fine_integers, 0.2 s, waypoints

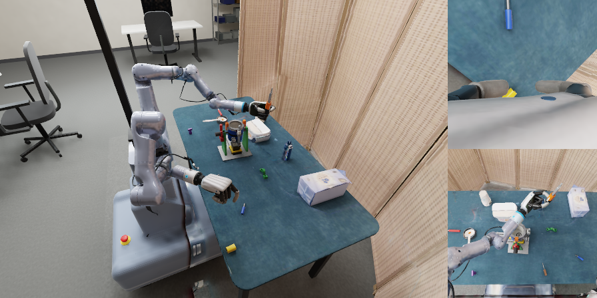R 244 -443 163, 39 -24 -89, 73 -50 46, 31, tips -9 107 112, -24 135 134, -28 82 82, -48 88 81, -64 89 70. L 547 -130 348, -19 -93 30, 98 -21 -1, 23, tips -17 108 104, -2 130 135, 8 89 66, 27 85 67, 45 85 61. Camera 66 -923 873, 24 73 -65, 95 -32 -1
24361,-44309,16298,23921,12707,3322,3128,-883,10712,11173,-2431,13513,13383,-2799,8193,8199,-4786,8757,8101,-6419,8936,6991,54685,-13017,34767,11046,9075,-15138,2321,-1701,10832,10357,-211,13038,13475,816,8869,6635,2724,8545,6724,4500,8468,6081

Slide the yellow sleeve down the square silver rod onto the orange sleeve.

23337,-46423,14103,25575,10983,3412,3879,-872,10734,11138,-2430,13473,13375,-2799,8193,8199,-4786,8757,8100,-6419,8936,6990,54675,-13041,34805,11053,9041,-15128,0,-1698,10795,10429,-211,12963,13456,816,8869,6635,2725,8544,6730,4500,8468,6081
